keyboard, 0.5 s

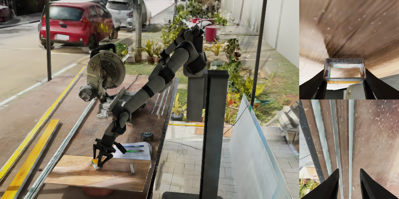R 75 724 2387, 1 99 14, -99 -1 14, 29. L -236 743 1211, -43 86 -25, 52 1 -86, 48. Camera 853, 0 34 94, 100 0 0

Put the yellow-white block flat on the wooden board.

L> a2 w4 x42
